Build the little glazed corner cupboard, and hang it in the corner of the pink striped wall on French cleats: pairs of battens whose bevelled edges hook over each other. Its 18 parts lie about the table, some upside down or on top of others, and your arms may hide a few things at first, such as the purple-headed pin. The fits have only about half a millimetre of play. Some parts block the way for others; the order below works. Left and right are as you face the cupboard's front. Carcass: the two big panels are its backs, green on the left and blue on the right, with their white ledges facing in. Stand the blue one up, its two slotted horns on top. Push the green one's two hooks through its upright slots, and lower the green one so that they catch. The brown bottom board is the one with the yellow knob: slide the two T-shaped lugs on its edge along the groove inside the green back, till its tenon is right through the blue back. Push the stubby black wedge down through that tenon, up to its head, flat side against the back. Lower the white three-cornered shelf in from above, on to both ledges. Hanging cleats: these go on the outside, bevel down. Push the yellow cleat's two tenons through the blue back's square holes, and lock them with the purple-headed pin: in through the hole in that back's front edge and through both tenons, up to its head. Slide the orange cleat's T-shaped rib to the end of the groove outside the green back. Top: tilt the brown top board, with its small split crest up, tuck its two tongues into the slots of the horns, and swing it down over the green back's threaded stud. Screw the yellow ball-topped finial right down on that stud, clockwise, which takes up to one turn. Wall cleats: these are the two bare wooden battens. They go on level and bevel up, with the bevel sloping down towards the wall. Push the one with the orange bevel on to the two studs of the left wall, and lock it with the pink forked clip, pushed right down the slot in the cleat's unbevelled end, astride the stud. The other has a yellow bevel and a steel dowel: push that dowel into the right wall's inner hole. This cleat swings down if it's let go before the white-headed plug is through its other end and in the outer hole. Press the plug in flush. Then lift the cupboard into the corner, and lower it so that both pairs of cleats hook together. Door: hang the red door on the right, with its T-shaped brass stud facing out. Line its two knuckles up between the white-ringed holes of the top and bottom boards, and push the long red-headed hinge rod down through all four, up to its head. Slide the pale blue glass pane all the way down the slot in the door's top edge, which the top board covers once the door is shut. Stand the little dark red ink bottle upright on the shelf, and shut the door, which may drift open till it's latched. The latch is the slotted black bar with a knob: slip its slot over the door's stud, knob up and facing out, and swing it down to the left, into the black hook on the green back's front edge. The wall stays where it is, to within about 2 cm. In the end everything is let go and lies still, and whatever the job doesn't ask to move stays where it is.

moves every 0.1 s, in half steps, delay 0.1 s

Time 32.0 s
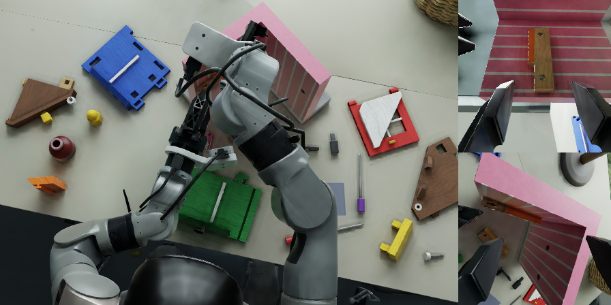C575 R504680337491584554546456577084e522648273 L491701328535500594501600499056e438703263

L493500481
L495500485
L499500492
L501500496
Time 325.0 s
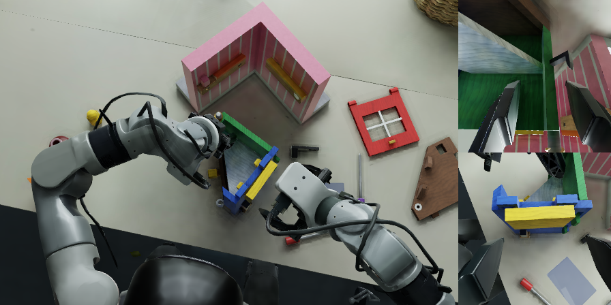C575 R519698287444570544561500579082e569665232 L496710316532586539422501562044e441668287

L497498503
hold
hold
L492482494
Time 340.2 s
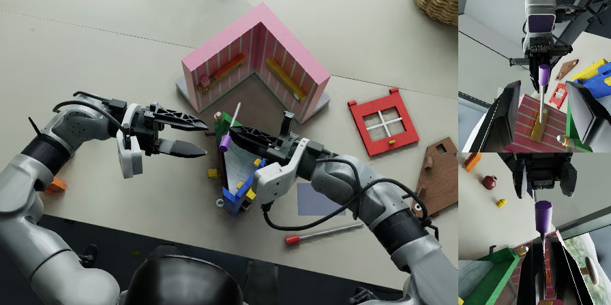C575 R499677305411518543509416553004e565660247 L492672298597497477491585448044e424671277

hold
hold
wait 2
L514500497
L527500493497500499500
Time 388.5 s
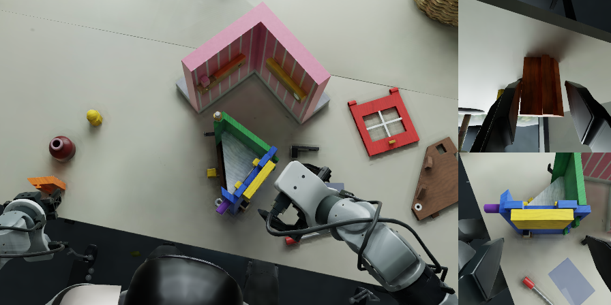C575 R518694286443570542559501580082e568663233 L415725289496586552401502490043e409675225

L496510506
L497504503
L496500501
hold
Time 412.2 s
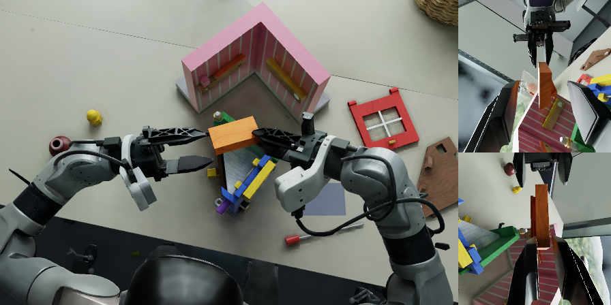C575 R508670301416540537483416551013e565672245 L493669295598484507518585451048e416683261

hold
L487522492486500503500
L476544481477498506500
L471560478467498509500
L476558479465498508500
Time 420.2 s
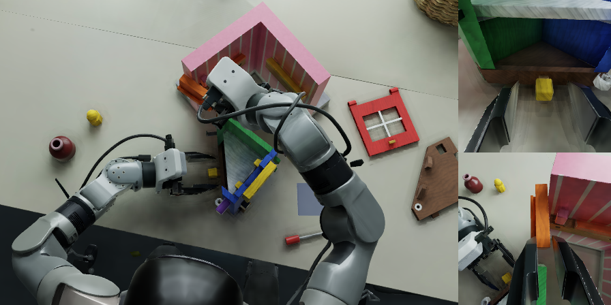C575 R492693325437566542558503582013e542667270 L495727300596526510511499401041e425696261

R518530498493506492490 L500500500500500500464
R518530498495506491490 L502498499499500498484
R518530498492506490490 L501500497499500498484
R519530500492506490490 L501500497500500500484
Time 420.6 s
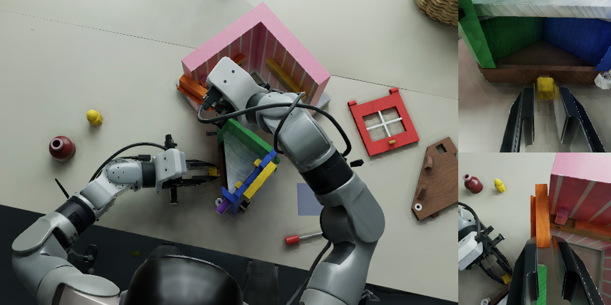C575 R492693325437566542558503582013e542667270 L495727300596526511511499401016e425696261

R521530499492506490490
R518530498495506491490
R518530498495506491490
R521530499493506492490
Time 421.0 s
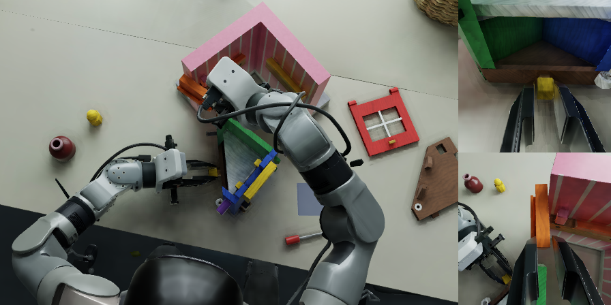C575 R492693325437566542558503582013e542667270 L495727300596526511511499401016e425696261

R521530499492506490490
R518530498492506490490
R518530498492506490490
R518530498493506492490
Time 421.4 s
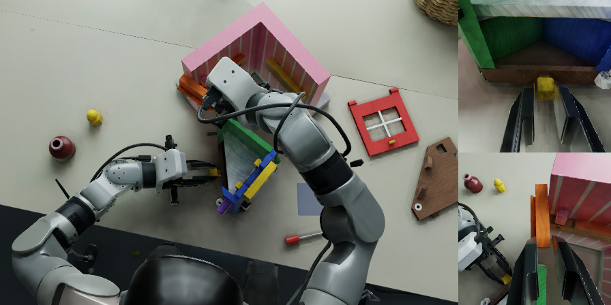C575 R492693325437566542558503582013e542667270 L495727300596526511511499401016e425696261

R518530498493506492490
R518530498493506492490
R518530498493506492490
R518530498493506492490
R518530498493506492490
R503516503496504495490
R488500508500500500490
R489504510
R493506511
R503508509501504496490
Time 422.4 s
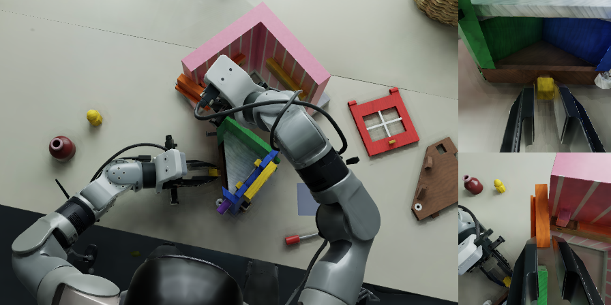C575 R491694325437566541558506581013e541667270 L495727300596526511511499401016e425696261

R513510508500506494490
R519512506499508492490
R525516506499508490490
R529520505497510491490
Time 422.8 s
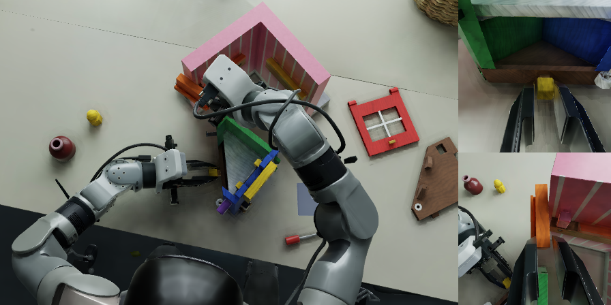C575 R490694326437566541558506581013e540667271 L495727300596526511511499401016e425696261

R534524505496512489490
R534524505497512491490
R537524502497510491490
R540524501494510489490
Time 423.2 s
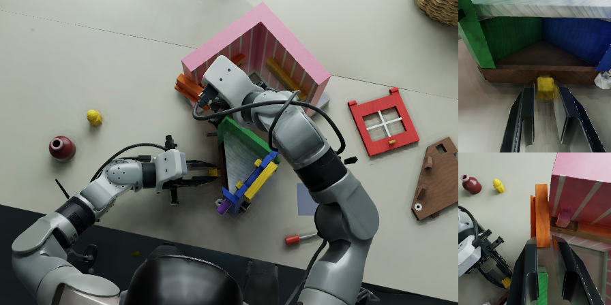C575 R491694325437566541559505581013e541668270 L495727300596526511511499401016e425696261

R540526501494510489490
R542526498494512489490
R545526495494512489490
R545528495494512489490
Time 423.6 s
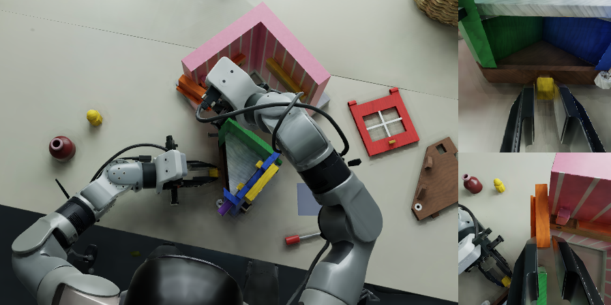C575 R492694325437565542558504581013e542668270 L495727299596526510510500401016e425696261

R542530498492512488490 L497502503
R538530499492512488490 L497502503
R538532499492512488490 L498504505
R538532499492512488490 L497504503
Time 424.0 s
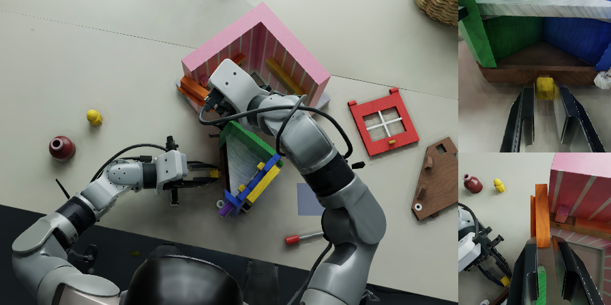C575 R492693324437565542558504581013e543668269 L495727299596526509510500400016e425696261

R536532500492510488490 L497504503
R536532500490510489490 L497502503
R536532500490510489490 L497502503
R536532500492512488490 L497502503
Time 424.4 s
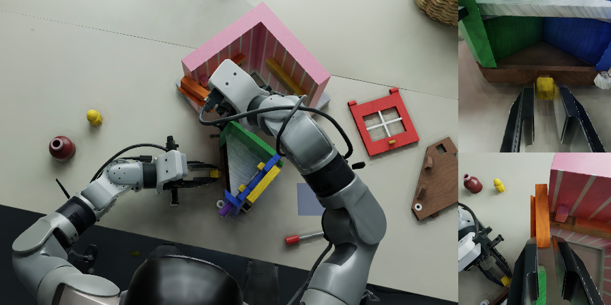C575 R492693324437565542558504581013e543668269 L495727299596526509510500400016e425696261

R536532500492512488490 L497502503
R536532500492512488490 L499502503
R536532500490510489490
R536532500490510489490
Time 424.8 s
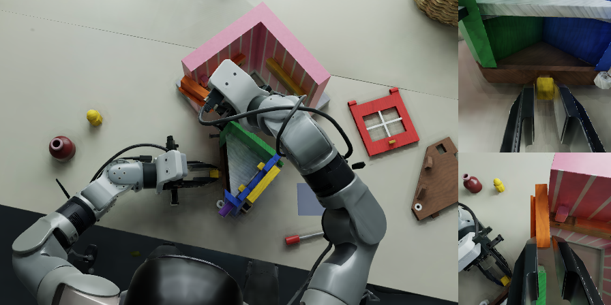C575 R492693324437565543558503581013e543668269 L495727299596526509510500400016e425696261

R536532500490510489490
R500500500500500500490
hold
hold
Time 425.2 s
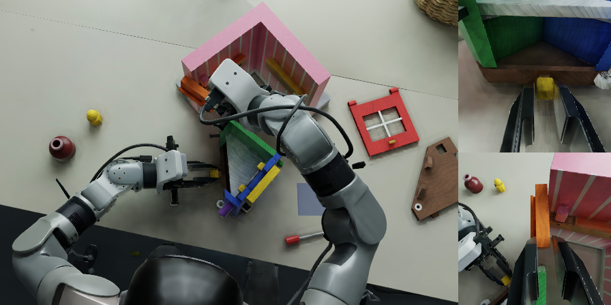C575 R492693324437565542558504581013e543668269 L495727299596526509510500400016e425696261

R507506502
R507506502
R500506506
R495506510
R494508513
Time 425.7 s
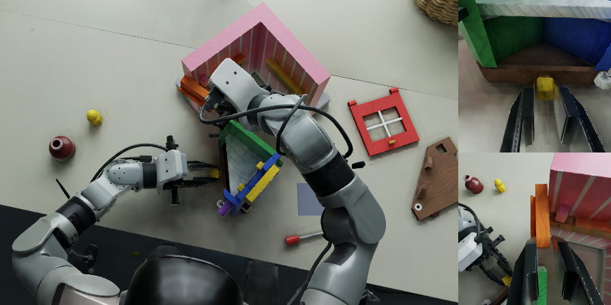C575 R492693324437565542558505581013e543668269 L495727299596526510510499401016e425696261

R494506513
R501508510500504494490
R510510509499506492490
R517512507499506492490
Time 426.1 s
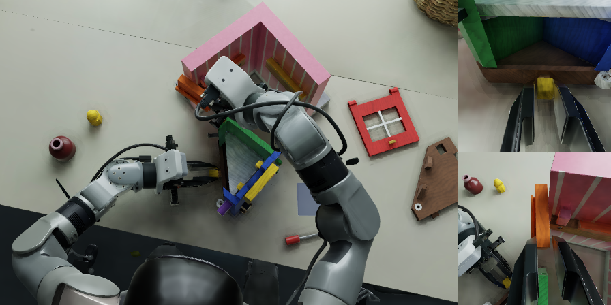C575 R491695325437566541559506581013e541668270 L495727299596526510511499401016e425696261

R522516507499508492490
R528520507499508490490
R532524508498510488490
R531524508498510488490
R536524506498512488490
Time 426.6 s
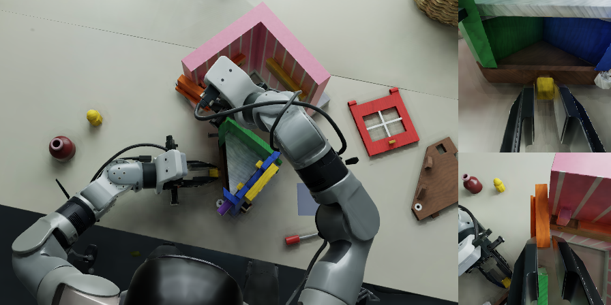C575 R491695325437566541558506581013e541668270 L495727299596526510511499401016e425696261

R541526502497512486490
R541526502496512489490
R544526499494512489490
R547528496492512490490
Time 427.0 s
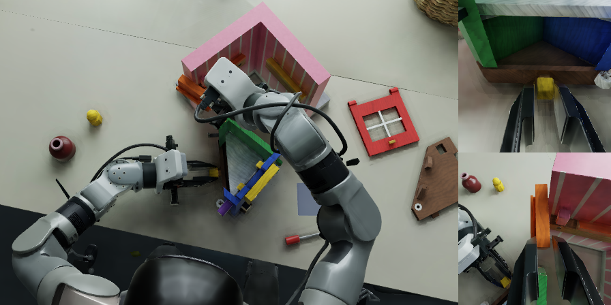C575 R491694325437566542558503581013e542668270 L495727299596526510511500401016e425696261

R547528496492512490490
R545530497492512488490
R542532498492514488490
R540532499490514489490
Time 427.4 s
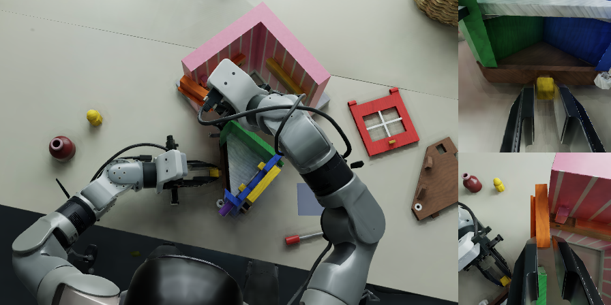C575 R492694325437565542558502582013e543668269 L495727299596526510510501401016e425696261

R540532499490512489490
R540534501490512489490
R540534501490512489490
R540534501490512489490
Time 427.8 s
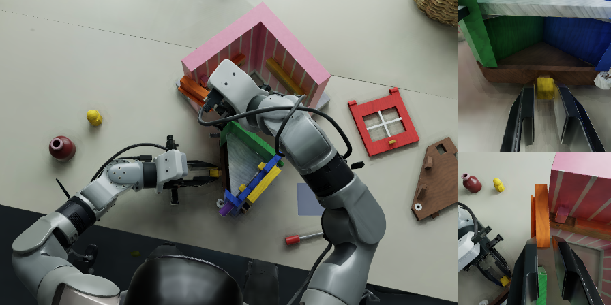C575 R492694324437565543558503581013e543668269 L495727299596526510510501401016e425696261

R540534501490512489490
R540534501490512489490
R540534501490512489490
R540534501490512489490
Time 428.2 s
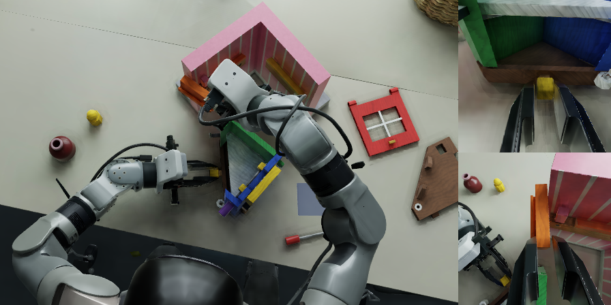C575 R492693324437565542558503582013e543668269 L495727299596526510510501401016e425696261

R540534501491514486490
R539534501491514486490
R500500500500500500490
hold
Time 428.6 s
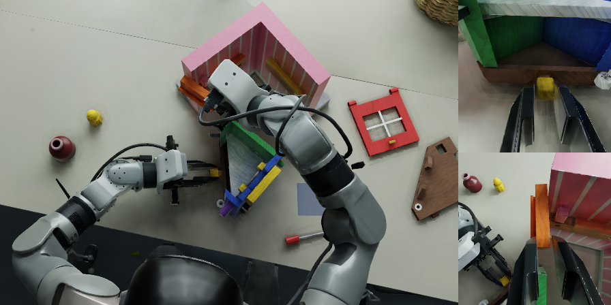C575 R492693324437565543558503581013e543668269 L495727299596526510510500401016e425696261

hold
R504504501
R506504500
R505494496
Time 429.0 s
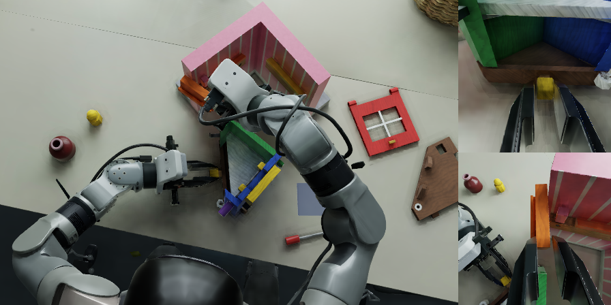C575 R492693324437565542558503582013e543668269 L495727299596526510511500401016e425696261

R504484494
R506474492
R501466491
R497470497
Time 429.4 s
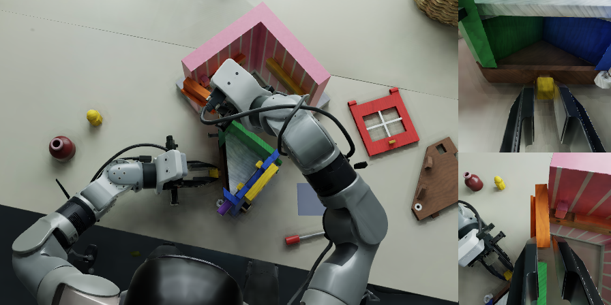C575 R494692323439568541559505580013e543667269 L495727299596526510511499401016e425696261

R492474501507498502490
R491478503507498502490
R491480503507498502490
R489480504508498504490
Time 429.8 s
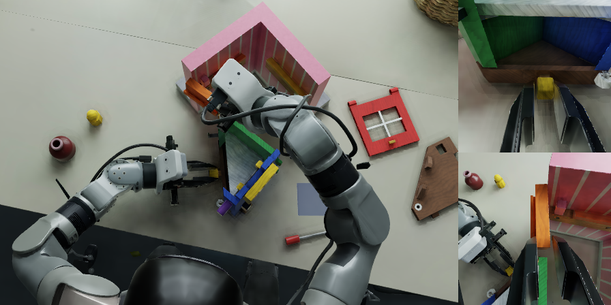C575 R495691322440568541560505580013e544666269 L495727299596526510511499401016e425696261

R489480504508498504490
R489482504508498504490
R492488503
R494494500
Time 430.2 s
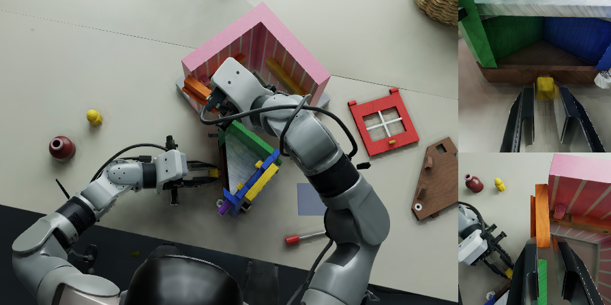C575 R494689323439566543560503580013e544666269 L495727299596526510511499401016e425696261

R496498499
hold
hold
hold
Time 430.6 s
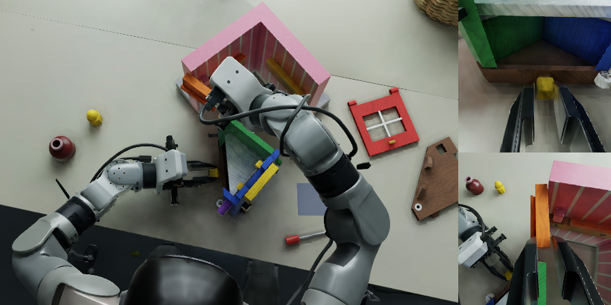C575 R493689323439566544560502580013e544666269 L495727299596526510511499401016e425696260

hold
L499498490499494498490
L496498482499490498490
L498498477497488499490
L503498480497494499490
L507498476497496497490
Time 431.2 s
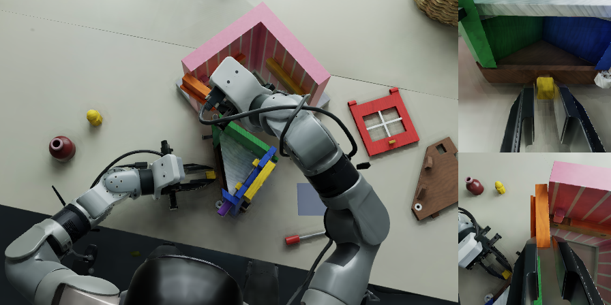C575 R493689323438566544559502580013e544666269 L493727298595527518519499402016e423696258

L506500475499496496490
L505500473499494496490
L506500470499496498490
L507500472497498499490
